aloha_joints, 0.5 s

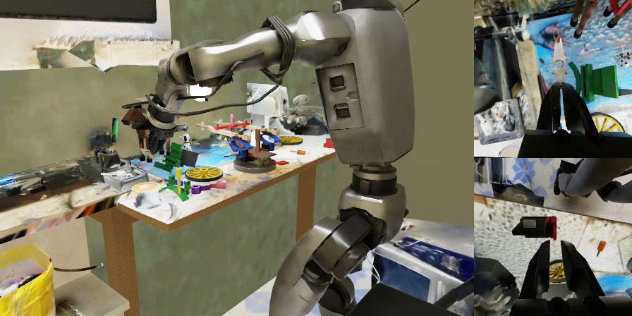R joints -87 -95 108 -15 -65 -49 11, 168 -255 64, 0 4 -100, -19 98 4, 14. L joints -62 71 -56 16 -90 46 14, 355 238 63, 53 -8 -85, -16 -99 0, 4. Camera -363 749 302, 64 -71 -29, -74 -67 0
[-1.077, 1.240, -0.986, 0.281, -1.566, 0.806, 0.238, 0.05, -1.517, -1.650, 1.880, -0.268, -1.139, -0.854, 0.194, 0.17]

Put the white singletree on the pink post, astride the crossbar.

[-1.115, 1.329, -0.960, 0.154, -1.577, 0.844, 0.171, 0.00, -1.517, -1.650, 1.880, -0.268, -1.139, -0.854, 0.194, 0.18]
